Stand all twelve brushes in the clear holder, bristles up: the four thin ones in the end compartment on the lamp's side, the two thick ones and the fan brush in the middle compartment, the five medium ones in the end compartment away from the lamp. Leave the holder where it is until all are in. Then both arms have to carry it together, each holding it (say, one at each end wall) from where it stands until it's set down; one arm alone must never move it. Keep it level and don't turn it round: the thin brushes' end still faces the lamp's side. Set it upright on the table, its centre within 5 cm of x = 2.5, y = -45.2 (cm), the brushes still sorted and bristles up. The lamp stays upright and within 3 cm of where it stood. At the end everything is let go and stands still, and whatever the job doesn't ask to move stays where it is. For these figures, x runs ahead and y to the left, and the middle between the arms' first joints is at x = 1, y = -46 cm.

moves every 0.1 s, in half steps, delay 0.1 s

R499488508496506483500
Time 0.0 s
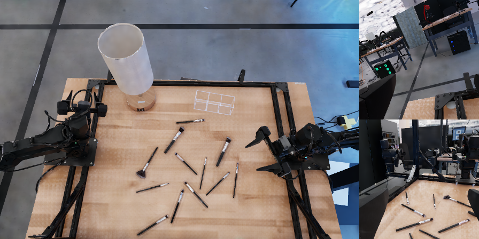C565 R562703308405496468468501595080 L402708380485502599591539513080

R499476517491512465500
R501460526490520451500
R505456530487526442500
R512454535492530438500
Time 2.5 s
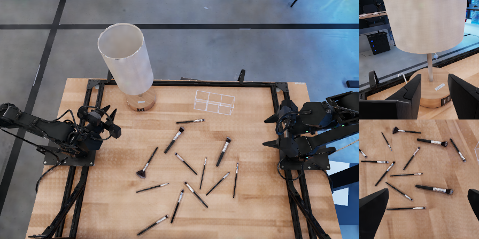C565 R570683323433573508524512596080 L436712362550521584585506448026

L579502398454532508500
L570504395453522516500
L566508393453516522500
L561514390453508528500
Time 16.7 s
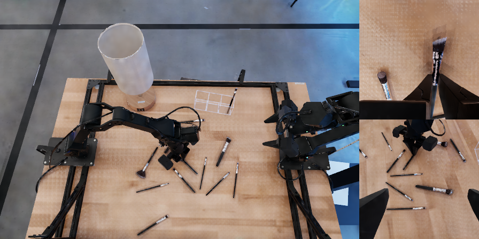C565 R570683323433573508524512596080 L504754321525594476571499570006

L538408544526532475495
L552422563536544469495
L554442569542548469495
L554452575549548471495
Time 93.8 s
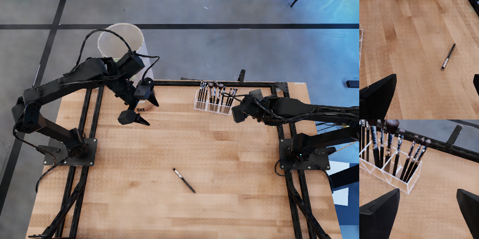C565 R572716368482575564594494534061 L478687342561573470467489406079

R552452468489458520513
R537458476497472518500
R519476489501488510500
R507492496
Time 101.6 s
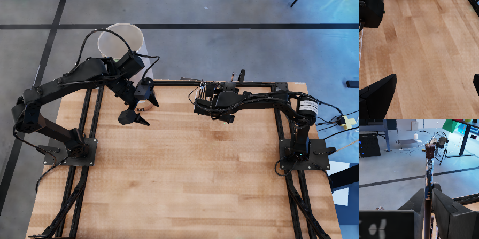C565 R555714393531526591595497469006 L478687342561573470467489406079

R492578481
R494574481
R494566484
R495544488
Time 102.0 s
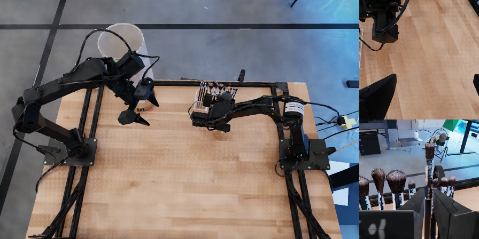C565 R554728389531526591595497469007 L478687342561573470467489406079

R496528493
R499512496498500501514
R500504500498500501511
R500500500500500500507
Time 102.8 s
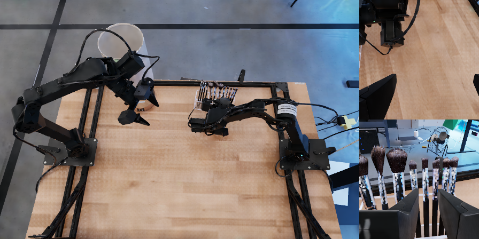C565 R553731386531526591595497469017 L478687342561573470467489406079

R548440464462512493500
R577464473441510490521
R589490484433506492521
R580512486429488500533
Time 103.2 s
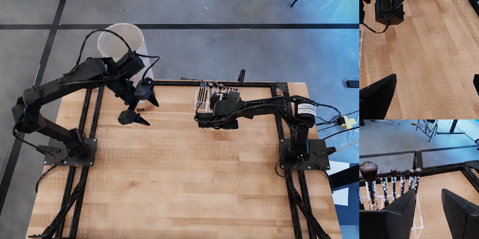C565 R563722379538550578592483466031 L478687342561573470467489406079

R567516482431476509522
R544518481442462515533 L520506511504486505495
R527518479450452522523 L541512523503472510495
R510516481464442526513 L565520542503452516495
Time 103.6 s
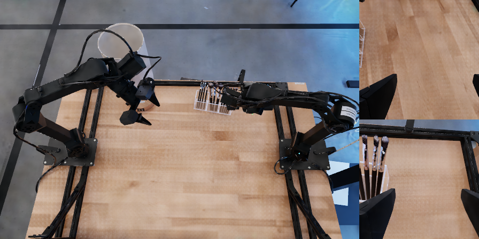C565 R576724376521582553598479493071 L480688343561575474472490405076

R497512487475438529500 L577528553500440518495
R485508492489436530500 L581534560497434518495
R480504496498434531500 L576538564495434515495
R476500500510432531500 L570544566493434514495
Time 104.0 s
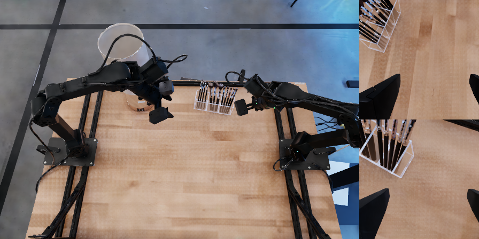C565 R575727374483590541593501536079 L495694354557582499514489402070

R474496504518434530500 L567550569492432512495
R474496509526438528500 L560558573494430511495
R475496514532440528500 L556564571495430510495
R479506518536440527500 L548570572497432505495
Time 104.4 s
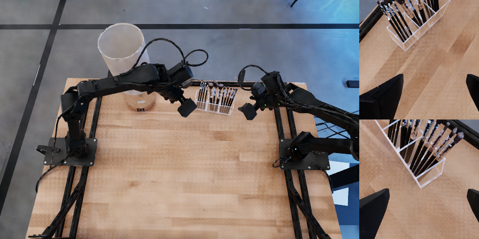C565 R570726375448577536566510574079 L508705368544587520558489419063

R481514521539442527500 L543576571498432504495
R495544528532448531500 L536582569501432502495
R506570532523452533500 L530582566504434499495
R514568520512468529500 L522566553504448499495
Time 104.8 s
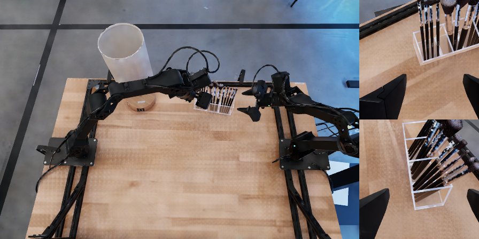C565 R567732381421556526532501595079 L516721381528588538589491455057

R516554507507480523500 L513550539504462499495
R511530501500492513500 L506524519503482500495
R504510499 L501508507502494499495
L500500500500500500495
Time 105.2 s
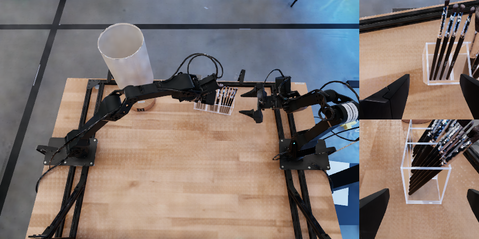C565 R570741383411543518520499598079 L519730388519587546597492476050

L498500501500500500495
L500498500500500500495
L499500498500500500495
L500500500500500500495
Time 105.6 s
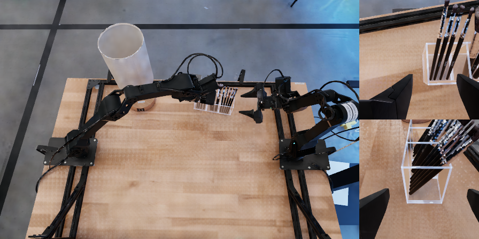C565 R570741383411543518520499598079 L519730388519587546597492475043

L500500500500500500495
L501500502500500500495
L500500500500500500495
L500500500500500500495
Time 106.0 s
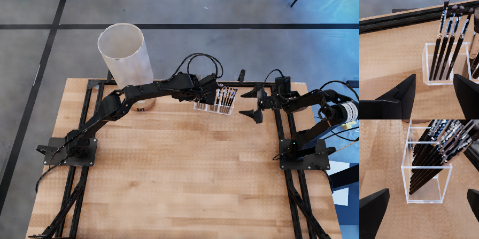C565 R570741383411543518520499598079 L519730388519587546597492475037

L500500500500500500495
L500500500500500500495
L500500500500500500495
L500500500500500500495
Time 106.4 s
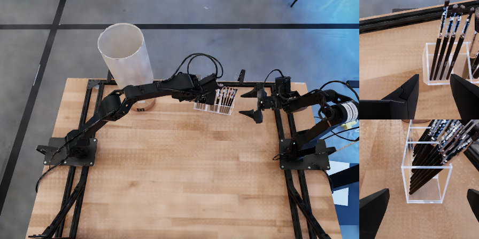C565 R570741383411543518520499598079 L519730388519587546597492475030

L500500500500500500495
L500500500500500500495
hold
hold
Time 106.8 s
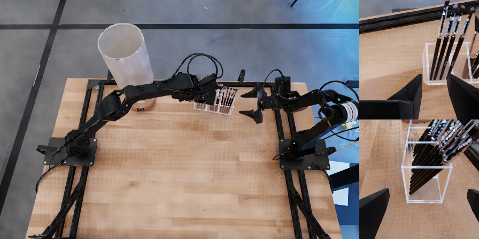C565 R570741383411543518520499598079 L519730388519587546597492475024

hold
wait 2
R486506502 L501512504
R470510505 L502524511500498500500
R454516508 L503538516
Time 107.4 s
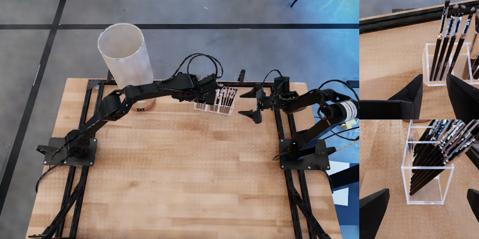C565 R568742383411543518520500598079 L519731389519587546597492476023

R448520510 L503544516
R452518512 L502544514
R461516510 L502540514500498500500
R471512506500500500490 L502528509
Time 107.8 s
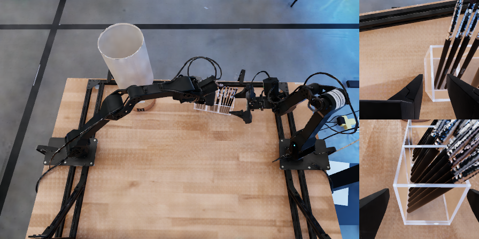C565 R558746385412543518520500598079 L519739392518587546597492476023

R480508504500500500490 L501520507
R491504502500500500460 L500510503500500500476
R496500501501500502460 L500506500500500500476
R498500501500500500460 L499504498500500500488
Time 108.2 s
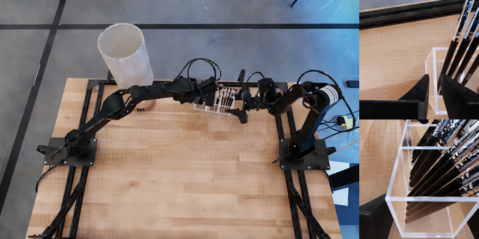C565 R555747385412543518520500598059 L519742393518587547597492477008

R500502500500500500460
R500500500500500500460
hold
hold
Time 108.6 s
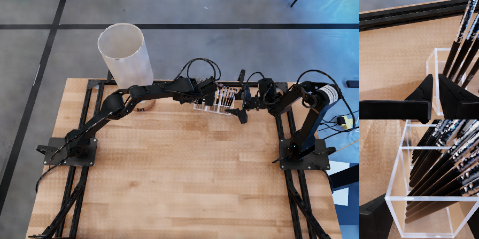C565 R555747385411543518520499598059 L519742393518586547597492477005

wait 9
R499490498 L499490498
R497480497 L498478494
R491468484 L491466484
R483458475 L486454475
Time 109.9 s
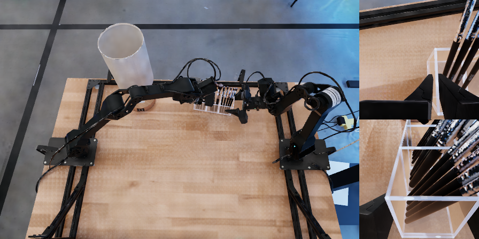C565 R555745384412544518520500598059 L519741392518587546597492477005

R473468457 L475466458
R468480448 L468478448
R464492436 L462490435
R460496432 L461494430
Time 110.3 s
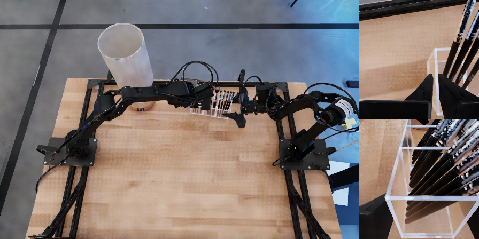C565 R549740375412544518520500598059 L513736383518587546597493477004

R455498426 L456496424
R452498423 L453494421500500500496
R451498418498500501490 L452496420
R451496418 L452496417
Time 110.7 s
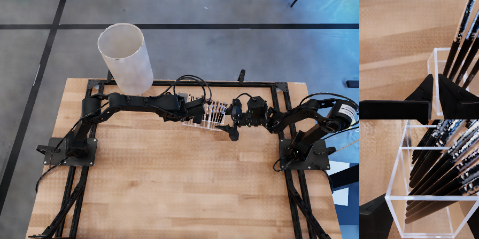C565 R540740360412544518519500598059 L504736368517587546597493477004

R452498420 L452496417
R453496421 L455494420
R456500427 L457498426
R457504432 L458502430500500500496
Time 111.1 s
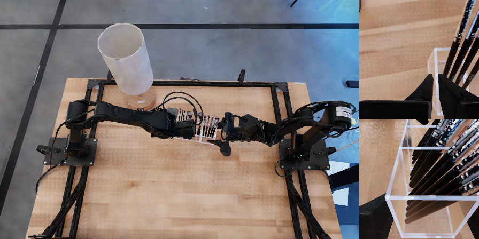C565 R530740343412544517519499598059 L494735351517587547597493477004

R462514440500502503490 L464512436
R466522445 L467520444
R475528458 L476526460
R480528470 L482528470
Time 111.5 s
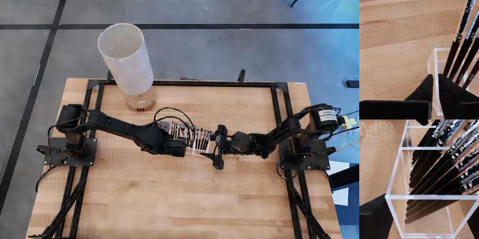C565 R523743331411543518519499598059 L487739339517587547597493477004

R490522485 L493520485
R496516495 L498514494
R497506500 L500504500
hold
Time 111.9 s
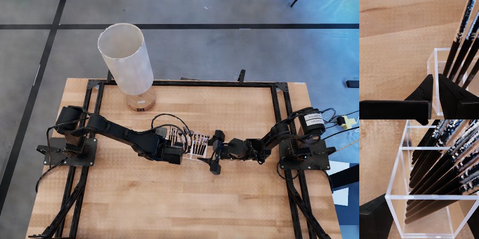C565 R521747328411542518520500598059 L485742336517586548597493477004

hold
hold
R500500500500500500521 L500502500498500501518
R500500500500500500521 L500502500498500501518
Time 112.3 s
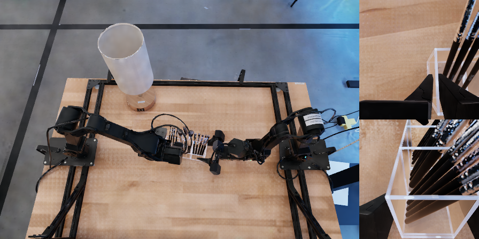C565 R521747328411542518520500598059 L485742336518586548597493477006

R500502500500500500519 L503500500499500498514
hold
hold
hold
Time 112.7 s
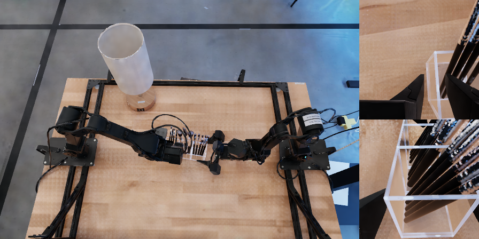C565 R521748328411543518520500598079 L485743336517587546597493477021

hold
R516494497 L499484493
R529486494 L498466489
R550478491 L496442480
R565468489 L495426475
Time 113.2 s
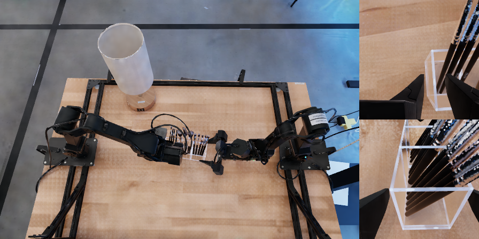C565 R525745328411542518520499598079 L485738334518587546597493477021

R573456487499500498500 L493410474
R575448486 L495404475
R559458489500500497500 L496420483
R542470493 L497442487
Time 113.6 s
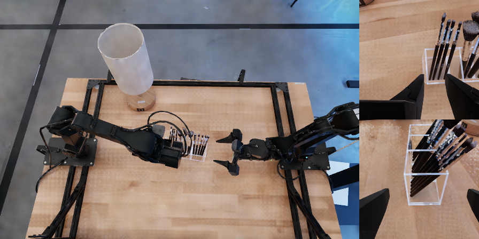C565 R538736325411543518519499598079 L484721329518587547597493477021

R520484499 L498472494
R507496499 L500490497
hold
hold
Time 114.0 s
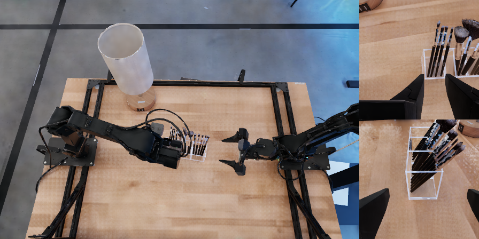C565 R542733324412543518520499598079 L484715328518587547597493477021

hold
hold
hold
hold
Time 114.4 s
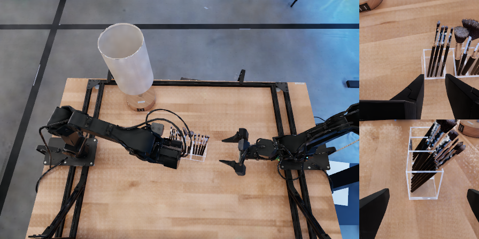C565 R542733324412543518519499598079 L484715328518587547597493477021

hold
hold
hold
hold
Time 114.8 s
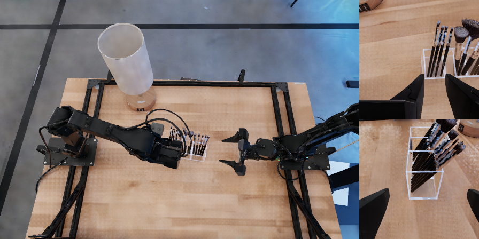C565 R542733324412543518519499598079 L484715328518587547597493477021

hold
hold
hold
hold
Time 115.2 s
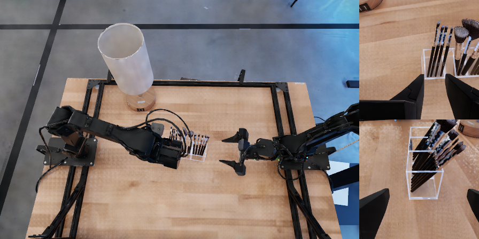C565 R542733324412543518519499598079 L484715328518587547597493477021

done
